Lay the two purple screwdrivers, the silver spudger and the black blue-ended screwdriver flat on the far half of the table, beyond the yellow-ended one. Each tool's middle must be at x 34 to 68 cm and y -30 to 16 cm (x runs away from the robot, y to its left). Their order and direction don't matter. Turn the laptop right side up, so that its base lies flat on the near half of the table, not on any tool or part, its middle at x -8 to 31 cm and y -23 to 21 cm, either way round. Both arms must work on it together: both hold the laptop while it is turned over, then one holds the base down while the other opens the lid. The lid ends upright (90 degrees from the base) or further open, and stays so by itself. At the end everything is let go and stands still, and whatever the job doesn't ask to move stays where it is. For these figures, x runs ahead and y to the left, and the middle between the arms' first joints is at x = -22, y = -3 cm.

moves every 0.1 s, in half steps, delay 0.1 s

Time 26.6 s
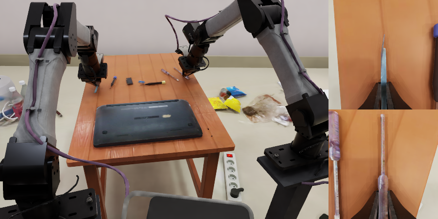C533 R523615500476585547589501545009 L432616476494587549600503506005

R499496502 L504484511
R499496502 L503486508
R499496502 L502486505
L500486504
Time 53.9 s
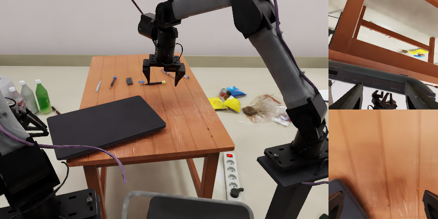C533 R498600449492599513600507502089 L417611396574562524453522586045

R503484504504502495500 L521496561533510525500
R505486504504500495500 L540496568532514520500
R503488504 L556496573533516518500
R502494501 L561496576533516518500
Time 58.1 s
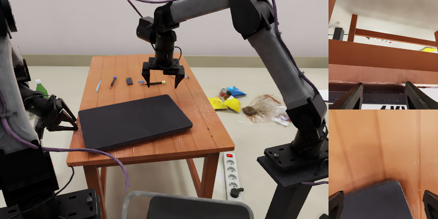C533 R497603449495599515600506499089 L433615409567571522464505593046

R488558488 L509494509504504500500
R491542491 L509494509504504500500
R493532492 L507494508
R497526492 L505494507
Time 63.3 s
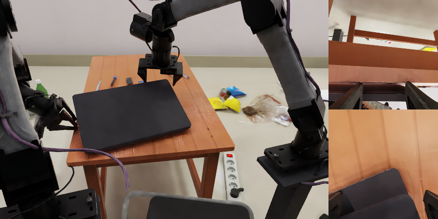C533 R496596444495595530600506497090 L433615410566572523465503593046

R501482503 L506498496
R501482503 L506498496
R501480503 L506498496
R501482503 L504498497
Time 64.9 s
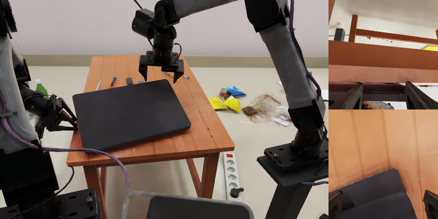C533 R496594444493595531600508499090 L433615409567571522466503594046

R504500497496486513500 L483494494502496501460
R504496495491470531500 L475478497504496495474
R497488496489458546500 L472464498505498489500
R494486490487448554500 L472444511511498481500
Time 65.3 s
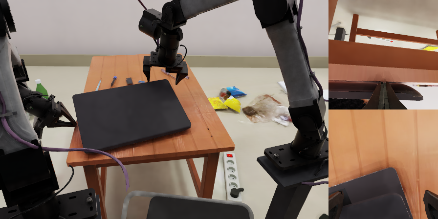C533 R499595444484595527599515504090 L432614408568570522465505594000

R485488486485440559500 L476432526516498477500
R476490482486434562500 L507440532518500473500
R468484483486432566500 L532452531516500472500
R468476483488430570500 L550478529513500477500
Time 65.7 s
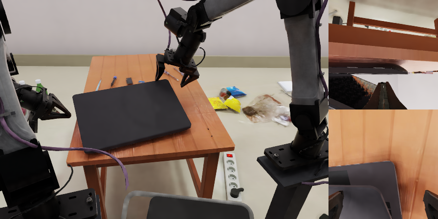C533 R504595443459590511590539522090 L430607410575561526465504593000

R470470479489430573500 L555494533512498484500
R475470474488430574500 L544514528509498491500
R479476470487430574500 L524526529508494497500
R480490464483430572500 L501528525507494503500
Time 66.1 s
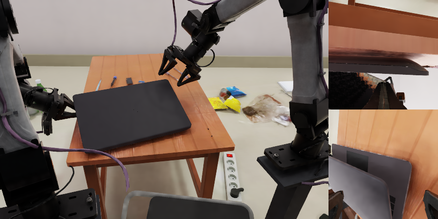C533 R505592443433573490565565540090 L439607412580555525467506594000

R479494461482430569500 L493528514504496506500
R456488457486446557500 L488524512503498508500
R437484452489460546500 L487526509502500510500
R431484454491476531500 L487526509504500511500
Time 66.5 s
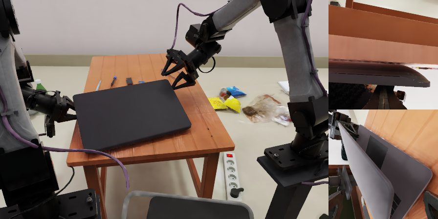C533 R503593440422553466534581548090 L440609413580554526465507594000

R426490460494484522500 L487526509503500512500
R441496476493492514500 L487526509503500512500
R457502488493496510500 L487526509503500512500
R470492492492496512500 L487526509503500512500
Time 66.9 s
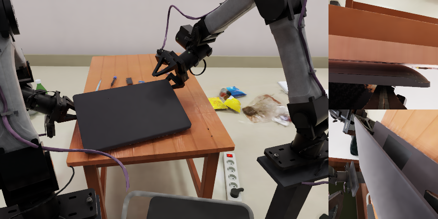C533 R495591435421547460524583550090 L440609413580554526465507593000

R477482489490494515500 L487526509503500512500
R484458477495488524500 L487526509503500512500
R491436464502484532500 L487526509503500512500
R504420451514480540500 L487526509503500512500
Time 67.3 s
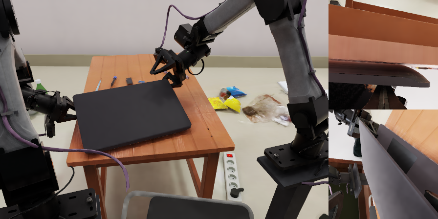C533 R494589434420544459521584550090 L440609413580554526465507593000

R515400436523476549500 L487526509503500512500
R522386426527472555500 L487526509503500512500
R524384423529468559500 L485526508503500512500
R528396418528466556500 L485526508503500512500
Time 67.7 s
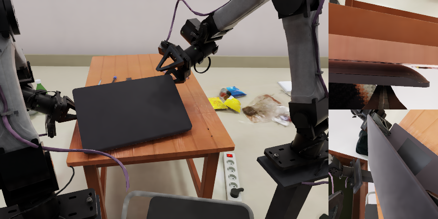C533 R498582428417539460507579561090 L440609413581553526465507593000

R535408415529464554500 L485524508503500512500
R542422409534466550500 L486522506503500512500
R546434405536468546500 L486522506503500512500
R546452400541472540500 L486524506503500512500
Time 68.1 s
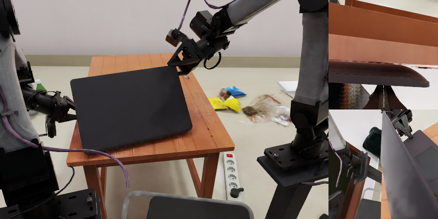C533 R504572418416532456486564575090 L440609413581553526465507593000

R544464399543476534500 L486524506503500512500
R542482398548480530500 L484524506502500514500
R540496404552484525500 L484524506502500514500
R537512409554488522500 L484524506502500514500
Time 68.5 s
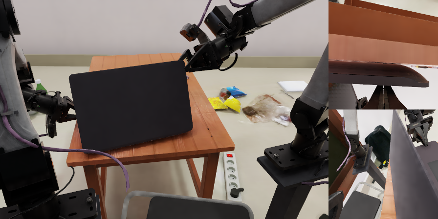C533 R512568404415531458471539587090 L440609413581553527465507593000

R535522415555492520500 L484524506502502514500
R534534421554494517500 L484524506502502514500
R534542425554496517500 L484524506502502514500
R529548436553496514500 L483524507502502514500
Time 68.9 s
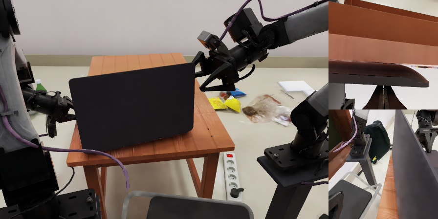C533 R519570390412534465466507594090 L440609413581552527465507593000

R527552444549498513500 L483524507502502514500
R519548456539498510500 L483524507502502514500
R516546463532500507500 L483524507502502514500
R509534478522500504500 L483524507504502515500
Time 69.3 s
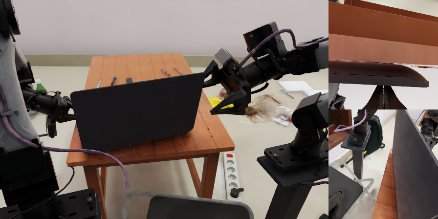C533 R524576381410534474465478591090 L440609413581552527465507593000

R505526485515500501500 L483524507504502515500
R502520492507498499500 L483524507502502514500
R502516492 L483524507502502514500
R502514492 L483524507504502515500
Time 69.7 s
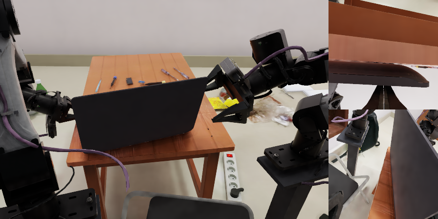C533 R525579379408534478467469589090 L440609413581552527465507593000

R500512491 L483524507502502514500
R500510491 L483524507502502514500
R500510491 L483524507502502514500
R501510489 L483524507502502514500
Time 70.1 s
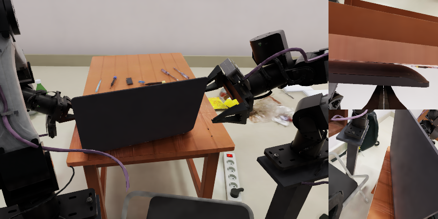C533 R525579380408534479467468589090 L440609413581552527465507593000

R500508491 L483524507504502515500
R500504491 L483524507504502515500
R502502492 L483524507504502515500
R501500494 L483524507502502514500
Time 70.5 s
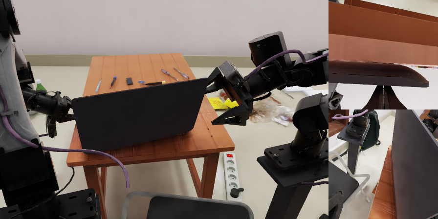C533 R525580379409535478466469589090 L440609413581552527465507593000

R501500494 L483524507502502514500
R503500495 L483524507504502515500
R503500495 L483524507502502514500
R502498496 L483524507502502514500
L483524507502502514500
L483524507502502514500
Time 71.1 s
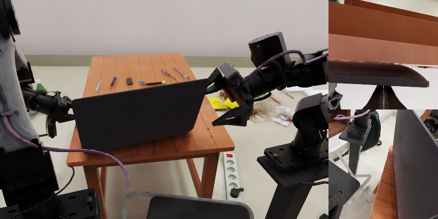C533 R525581379409535477466469589090 L440609413581552527465507593000

L483524507504502515500
L483524507504502515500
L483524507502502514500
L483524507502502514500
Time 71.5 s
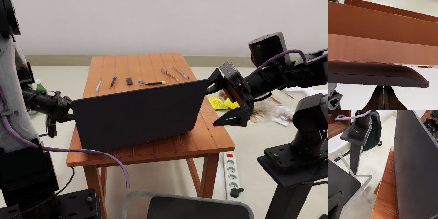C533 R525581378409535476465470589090 L440609413581552527465507593000

L483524507504502515500
R505492513 L487512505503502512540
R511486523 L491500505503500508540
R524460543502502496500 L488476506504500506540
R531428560506502496500 L480454513510500507523
R534418559512500488500 L472436513514500509516
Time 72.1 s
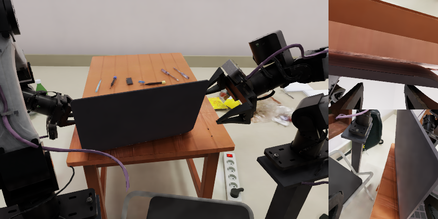C533 R528579382410536477466472590090 L442608410583551523465515592049

R539436543512494479500 L464422516516500512505
R541474522509492471500 L464416509514500509500
R538496514508492470500 L470420501511500505500
R532510507507496477500 L479436499508500502500
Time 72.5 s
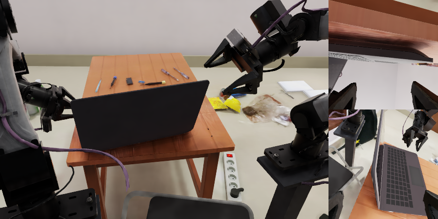C533 R532567391412543479464469588090 L438602411581553524465511593059

R525510508507498481500 L487448496506500501500
R515508510508500488500 L489456499508500502500
R508502515509504491500 L489458504509500504500
R505500518510504494500 L489460508511498505500
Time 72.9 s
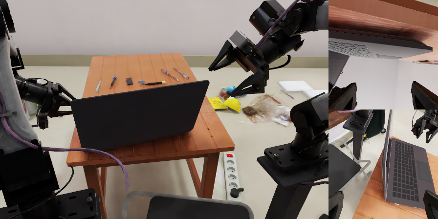C533 R535568389417549475458472586090 L437599410582552523466513593059

R504498520509506495500 L489462510511498505500
R503498521509506495500 L489462510513498506500
R502498519506506496500 L489464510511498505500
R500500513504504497500 L489468510511498505500
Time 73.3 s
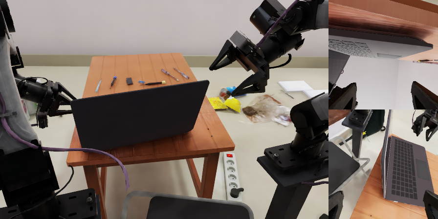C533 R536568391417551477458470586090 L437598410582553523466512593059

R501500507 L492480507506498501500
L497494501
hold
hold
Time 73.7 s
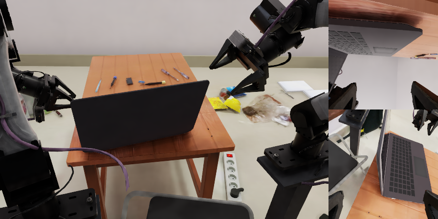C533 R536568392417552479459470586090 L436594411580554526465508593059

hold
hold
hold
hold
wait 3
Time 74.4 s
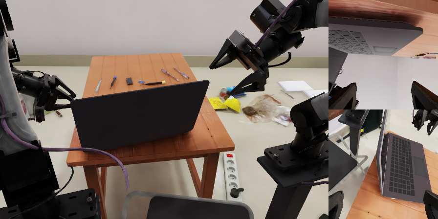C533 R536568392417552479459470586090 L436594411581553526465507593059

hold
hold
hold
hold
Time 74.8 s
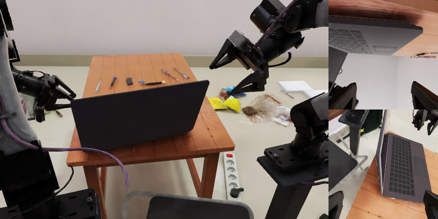C533 R536568392417552479459470586090 L436594411581553526465507593059

hold
hold
hold
hold
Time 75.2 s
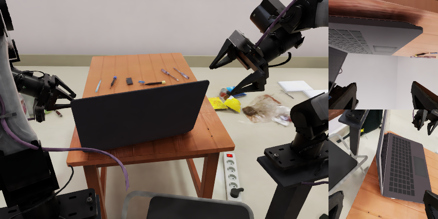C533 R536568392417552479459470586090 L436594411581553526465507593059

done
